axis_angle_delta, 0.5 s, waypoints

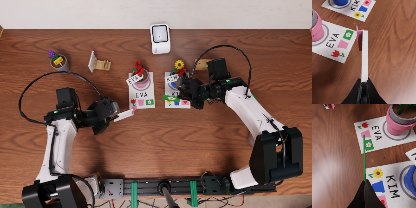R 330 -73 145, 11 69 -71, 98 -18 -2, 1. L 256 179 146, 25 -68 -69, -93 -36 1, 6. Camera 32 51 926, 33 -3 -94, -2 -100 3

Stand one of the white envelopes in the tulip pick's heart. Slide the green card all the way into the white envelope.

right position: -0.4 4.6 2.3; rotation: 0.03 -0.13 0.99 26.5; gripper: 0.0
left position: -0.1 -0.7 1.4; rotation: -0.73 -0.63 -0.29 4.1; gripper: 0.0
